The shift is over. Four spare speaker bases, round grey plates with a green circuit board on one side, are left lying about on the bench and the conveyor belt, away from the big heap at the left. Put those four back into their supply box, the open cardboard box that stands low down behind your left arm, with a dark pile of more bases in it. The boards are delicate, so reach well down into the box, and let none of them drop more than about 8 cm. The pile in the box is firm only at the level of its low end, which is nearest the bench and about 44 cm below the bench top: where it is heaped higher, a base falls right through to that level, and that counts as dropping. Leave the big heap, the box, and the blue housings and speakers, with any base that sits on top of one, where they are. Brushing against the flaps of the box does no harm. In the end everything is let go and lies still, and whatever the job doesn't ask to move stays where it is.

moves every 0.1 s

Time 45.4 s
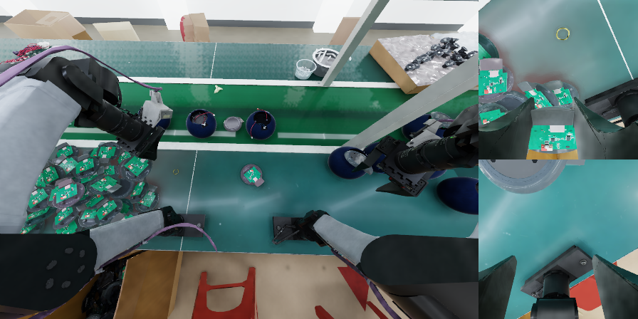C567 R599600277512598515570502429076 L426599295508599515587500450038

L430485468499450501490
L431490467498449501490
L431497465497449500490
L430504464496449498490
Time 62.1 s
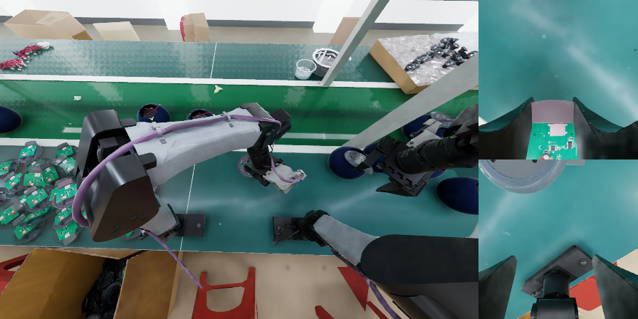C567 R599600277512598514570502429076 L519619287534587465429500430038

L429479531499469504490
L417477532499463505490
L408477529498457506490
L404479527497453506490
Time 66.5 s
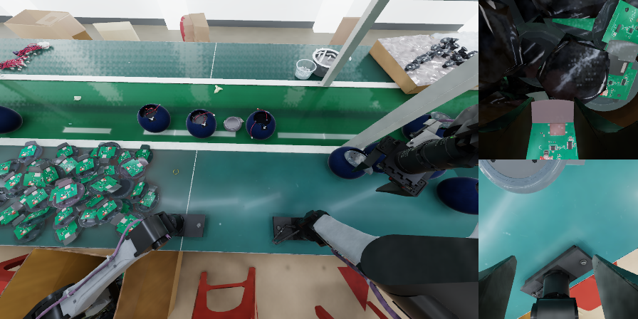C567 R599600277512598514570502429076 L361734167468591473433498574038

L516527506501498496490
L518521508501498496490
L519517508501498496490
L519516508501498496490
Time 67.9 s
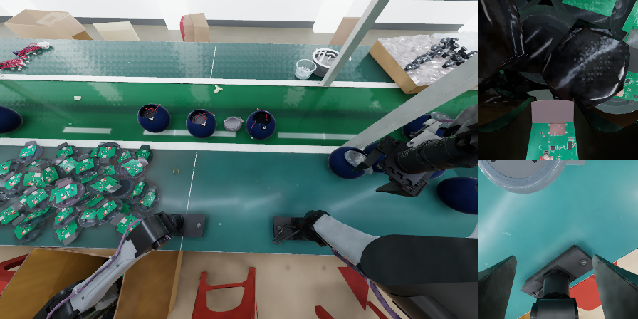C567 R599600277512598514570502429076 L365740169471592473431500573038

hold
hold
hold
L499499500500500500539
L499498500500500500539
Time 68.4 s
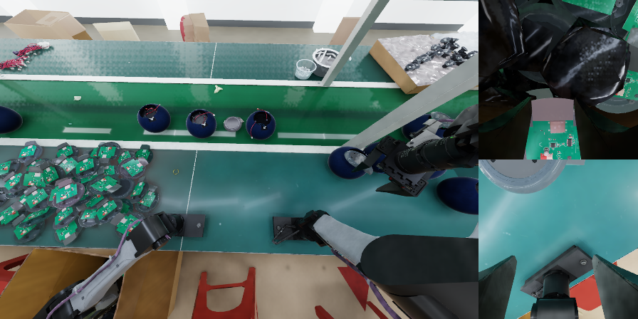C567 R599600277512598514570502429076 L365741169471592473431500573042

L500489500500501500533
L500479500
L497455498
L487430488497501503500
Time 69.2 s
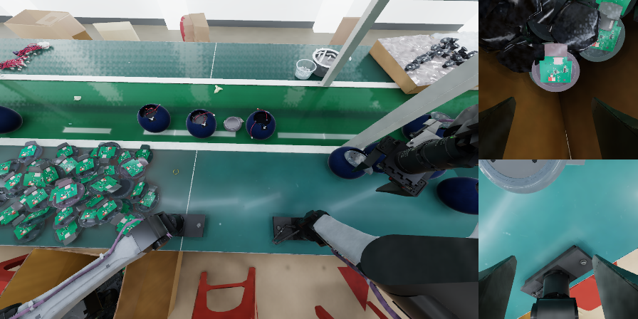C567 R599600277512598514570502429076 L369708173474593475431500573076

L495380498498503503500
L494380499497503503500
L491381509498507503500
L489383520498510502500
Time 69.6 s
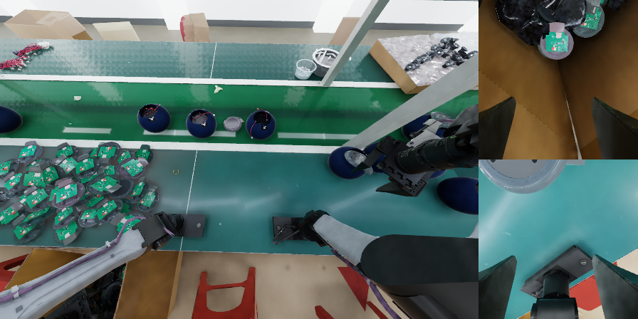C567 R599600277512598514570502429076 L371665175476594477432500573076

L486391539500516501500
L482398554502522500500
L481406567503527499500
L481409572503530500500
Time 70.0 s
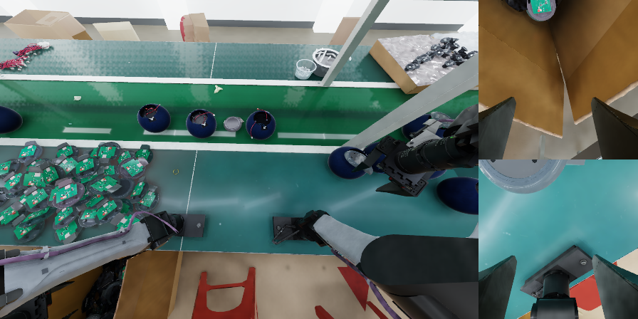C567 R599600277512598514570502429076 L372638191481597487444500583076

L486414579504534500500
L490418584504536500500
L493429591504541502500
L495437597504545503500
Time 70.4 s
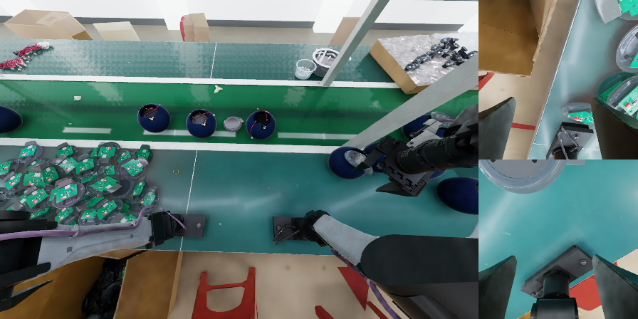C567 R599600277512598514570502429076 L373611223488599501483496598076

L502450604504549505500
L508459607504551507500
L520470609505553509500
L528476609507554509500
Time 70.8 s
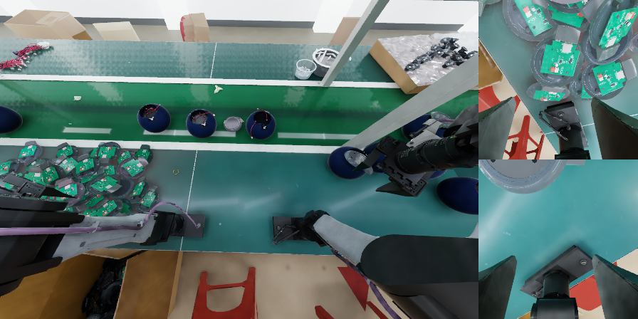C567 R599600277512598514570502429076 L376602254488599510531494595076

L545482603508555508500
L558488598508555507500
L574490587509556505500
L584489578510556504500
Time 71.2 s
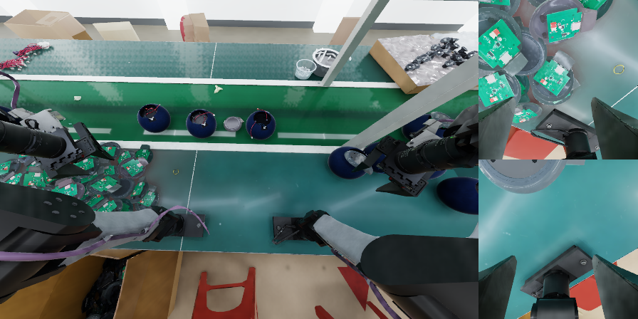C567 R599600277512598514570502429076 L396598290493597524584493553076

L595489562510556503500
L602489552511557502500
L609489533511558501500
L612490521511558499500
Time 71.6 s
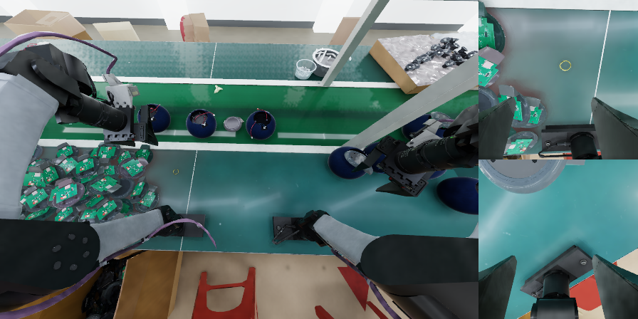C567 R599600277512598514570502429076 L424597305506594532600493500076

L614494511511558498500
L615498508511557496500
L608510521508549496500
L600520535505542496500
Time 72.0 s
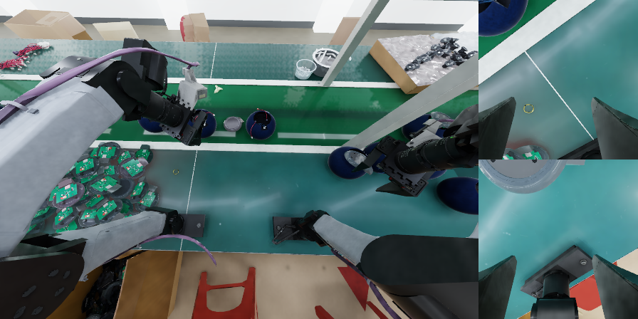C567 R599600277512598514570502429076 L465598313531590532578495438076

L580532558501528497500
L566533575501518497500
L555529585503511497500
L551528586503509497500
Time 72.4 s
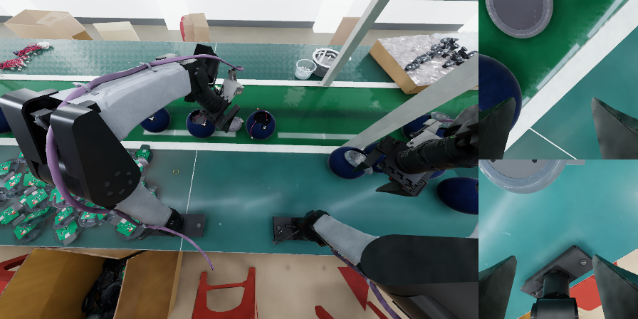C567 R599600277512598514570502429076 L483612335536590525567494426076

L547524578503508497500
L543521570504507496500
L537515554503507497500
L533511544502507497500
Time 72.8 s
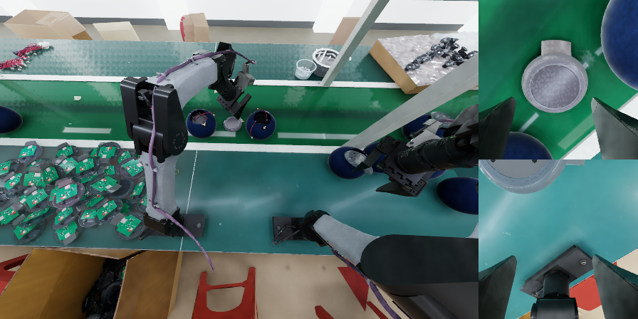C567 R599600277512598514570502429076 L495623363537589525565494424076

L528506531502507497500
L524504522502507497500
L518500509501506498500
L516497502502506498500
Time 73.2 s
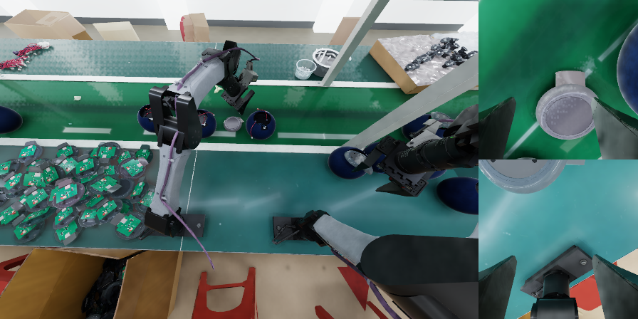C567 R599600277512598514570502429076 L499626370538589525565494424076

L514496498501506498500
L513496497501506498500
L513496497501506498500
L513497497501506498500
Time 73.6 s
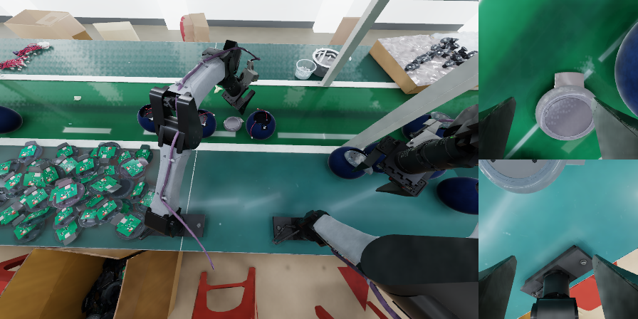C567 R599600277512598514570502429076 L499626370538589525564495423076

L511497497501505498500
L507499498500503499500
L503500499
hold
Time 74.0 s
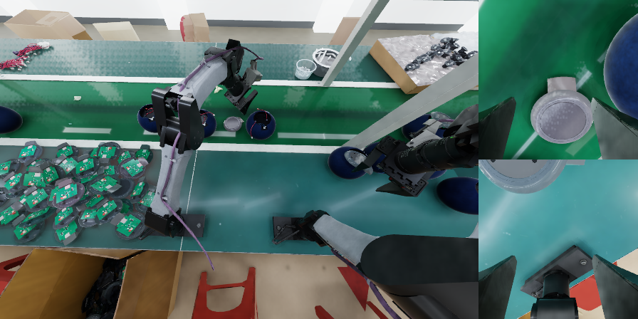C567 R599600277512598514570502429076 L503625370541588524560494420076

hold
hold
hold
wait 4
L501507500499499501473
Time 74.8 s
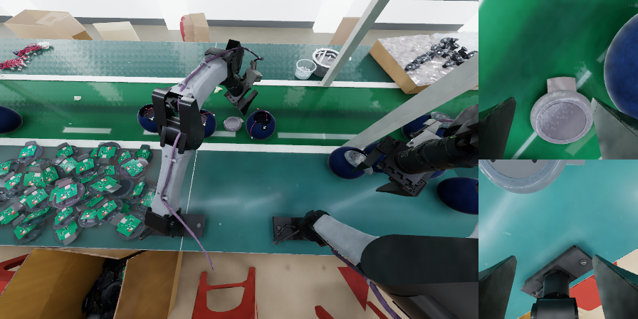C567 R599600277512598514570502429076 L503625370541588524560494420076

L502514499497498502473
L503522498496497503485
L503525497496497504500
L502522497497497504500
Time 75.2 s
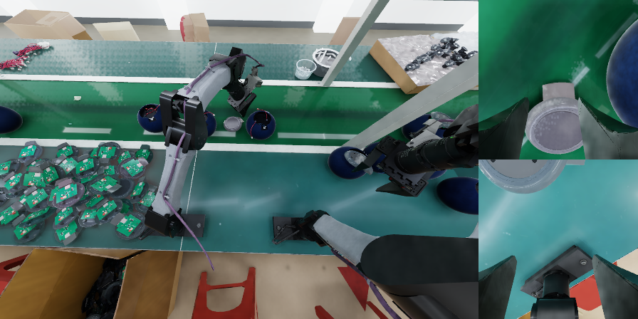C567 R599600277512598514570502429076 L504631369539590520560492420049

L501516499499497503500
L500514500499497503500
L498516498498497503500
L498519496498497503500
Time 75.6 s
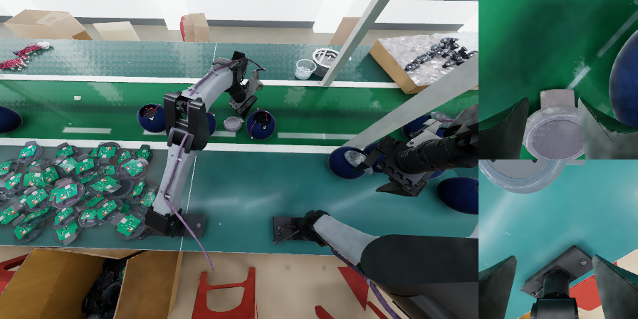C567 R599600277512598514570502429076 L504635369537591521561493421049

L498519496498497503500
L497514495498497503500
L498508497498497502500
L498506498499497502500
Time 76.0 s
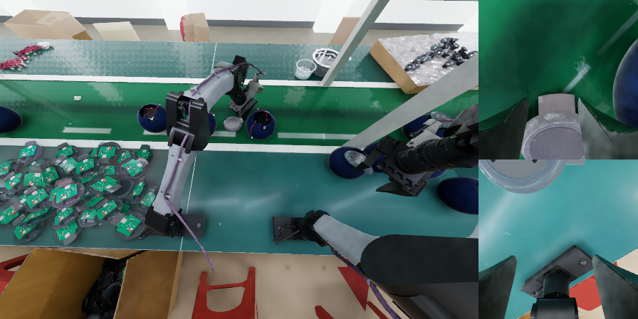C567 R599600277512598514570502429076 L504637368536591520561493421049

L498506498499498501500
L498505498
L498505498
L498504498
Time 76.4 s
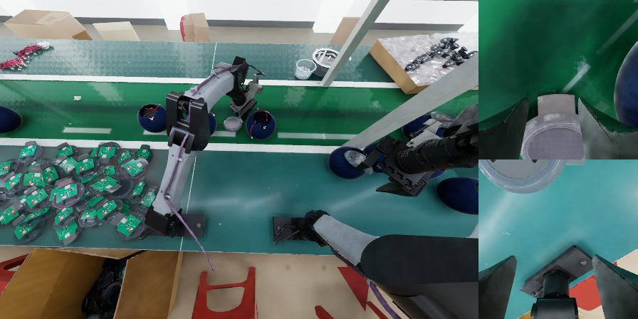C567 R599600277512598514570502429076 L504638368535591520562493422049

L498503499
hold
hold
L500498501
L500498500
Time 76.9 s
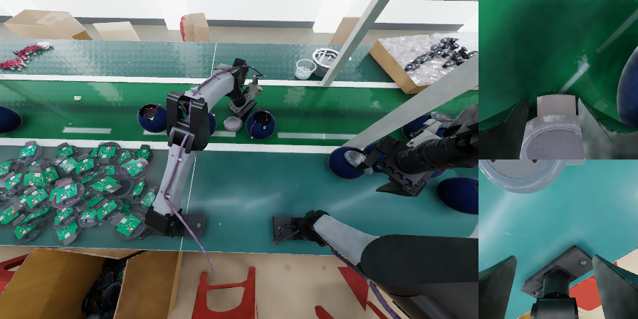C567 R599600277512598514570502429076 L504639368535592519562493422049

L500498500
L500497500
L500497500
L500497500
L500497500
L500498500
L500498500
L500498499500500500491
L501499499500500500491
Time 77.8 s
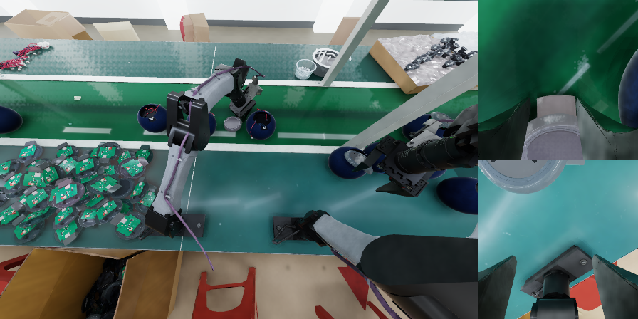C567 R599600277512598514570502429076 L504640368534592520563493422043

L501498498500500500460
L501498498500500500460
L501498498500500500462
L501498498500500500462
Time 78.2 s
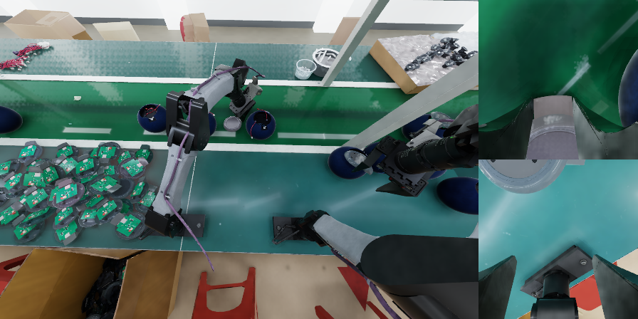C567 R599600277512598514570502429076 L504640368534592520563493422039

L501498498500500500462
L502497499
L502488500
L501478500
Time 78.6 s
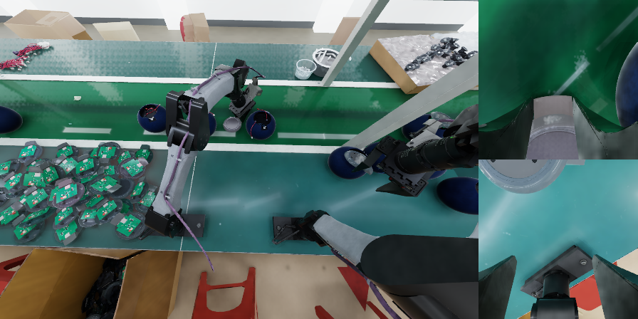C567 R599600277512598514570502429076 L503639366533593518563492422039

L502462504503500497490
L503450511507500494490
L502452511507500494490
L502454510507500493490
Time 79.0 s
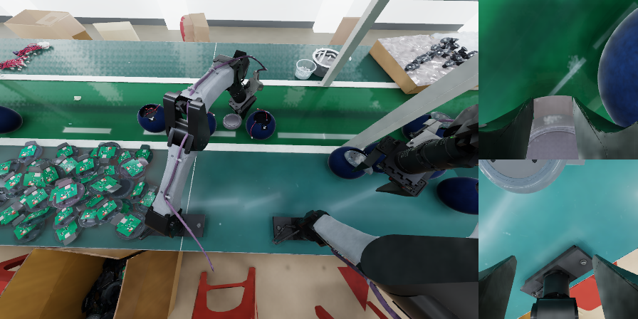C567 R599600277512598514570502429076 L504631365534592518562492422039

L501464510507499494490
L501473508506499495490
L500480507504499496490
L499486506503500497490
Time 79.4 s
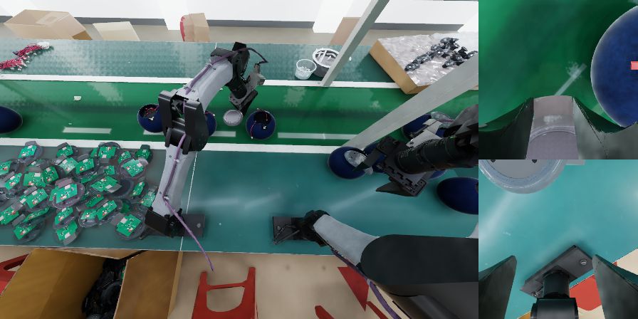C567 R599600277512598514570502429076 L505626366537591521562493422039

L499488506503500498490
L498488506503500498490
L498488506503500498490
L498490505502500498490
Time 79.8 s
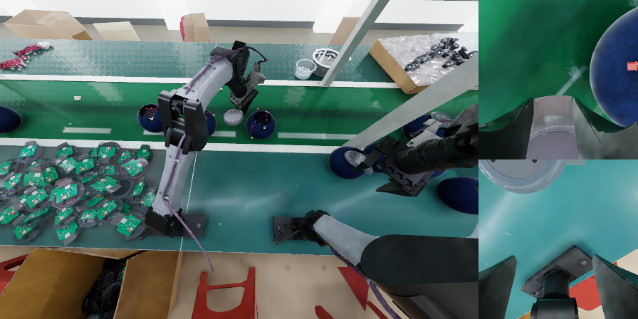C567 R599600277512598514570502429076 L505625367538590521562493422039

L497492504
L497495503
L498499501
hold
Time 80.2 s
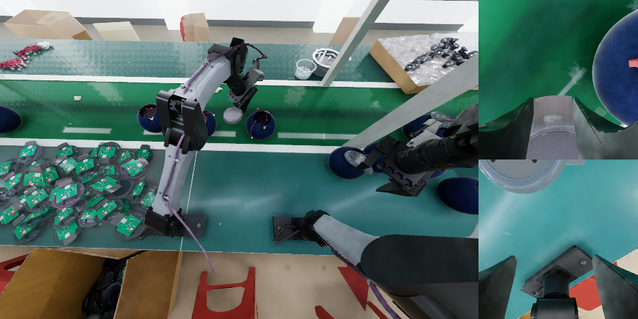C567 R599600277512598514570502429076 L505623368539589522562493422039

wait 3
L499492494
L497484487
L491470470
L487462459
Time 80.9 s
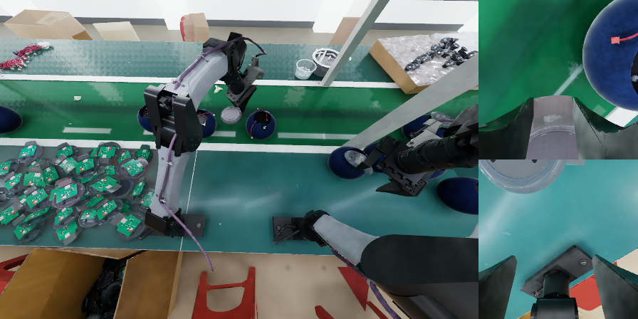C567 R599600277512598514570502429076 L502616362539590522562492422039

L476462438
L468468424500499500490
L459483409498497501490
L454494407498496501490
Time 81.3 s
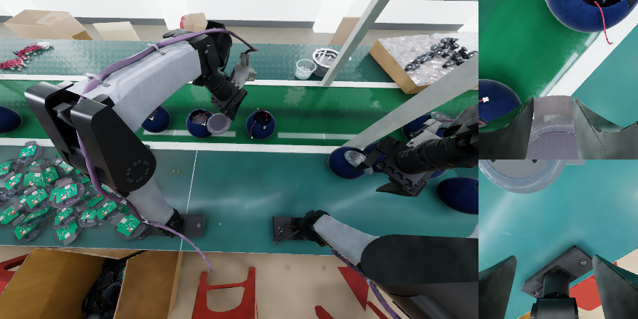C567 R599600277512598514570502429076 L493602340540588525562494422039

L442505412496490502490
L433511419495484503490
L416514444493471503490
L403516463491460503490
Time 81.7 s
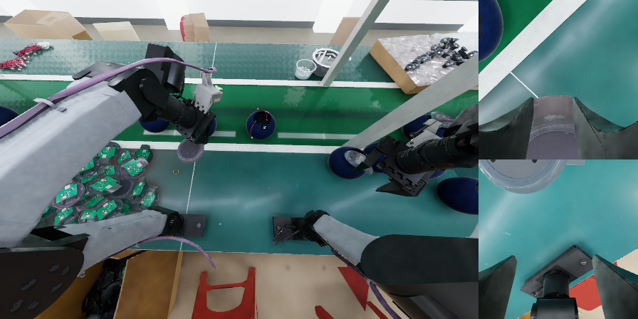C567 R599600277512598514570502429076 L471599312536588530573493432039

L394519487489451503490
L392522497486447502490
L392523494486447500490
L393522488485447499490
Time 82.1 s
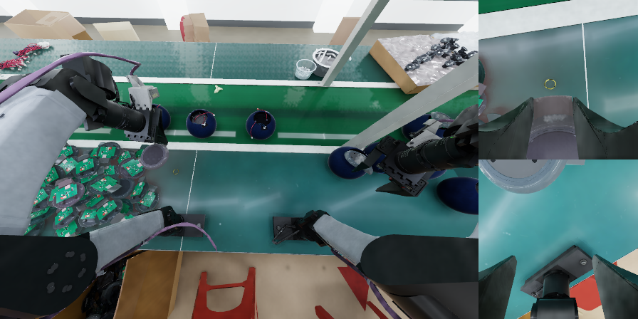C567 R599600277512598514570502429076 L430601309512592538599490491039

L396517475487448498490
L398514465489449497490
L405515449489449495490
L410516440490450494490
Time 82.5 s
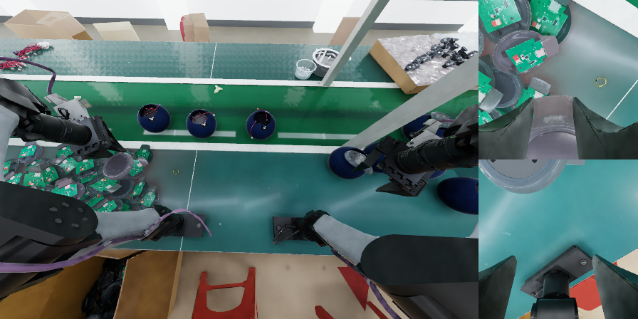C567 R599600277512598514570502429076 L396602297493594533587489549039

L421517428490451493490
L428517420491452492490
L441517410492453491490
L450517405493453491490
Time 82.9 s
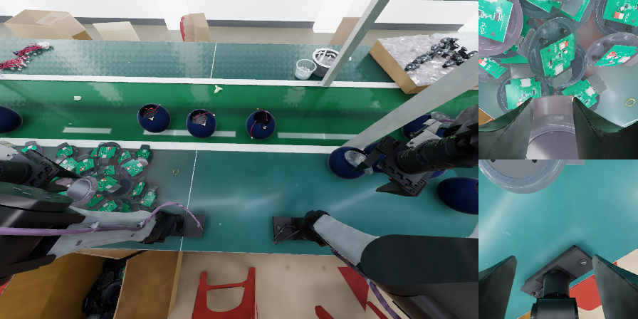C567 R599600277512598514570502429076 L374603274484596523554489584039

L462519399494454491490
L469520397495455492490
L476526395496456493490
L479531395497457494490
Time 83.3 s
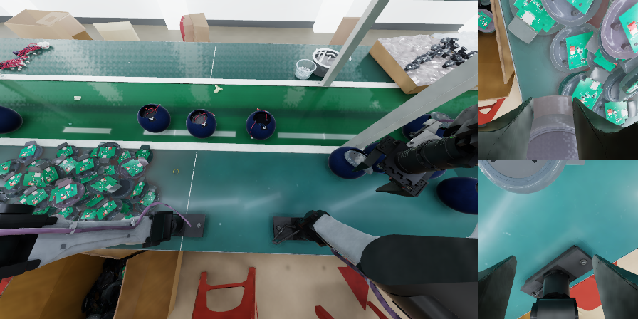C567 R599600277512598514570502429076 L361605240480597511505490599039

L478539396497459498490
L476544397496461501490
L477554403495464504490
L476562407495467505490
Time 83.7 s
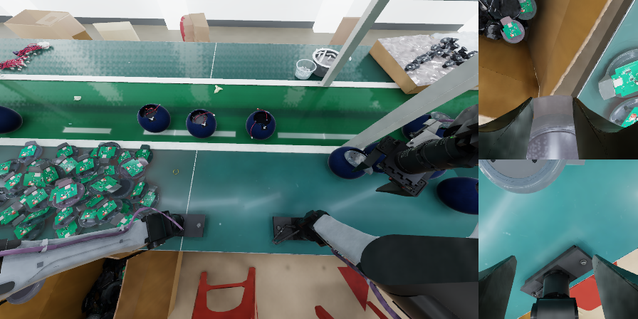C567 R599600277512598514570502429076 L349616201467594494460492591039

L483580420496472503490
L490595430497475501490
L499613452500481498490
L509627470502486494490
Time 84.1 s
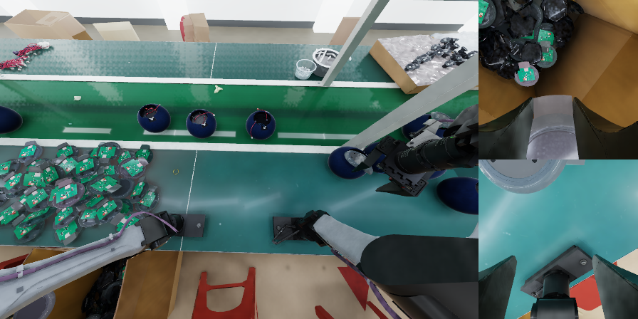C567 R599600277512598514570502429076 L339639176458588478441491580039

L515638490505490491490
L517641502505493490490
L518639507505495491490
L518637508505495491490
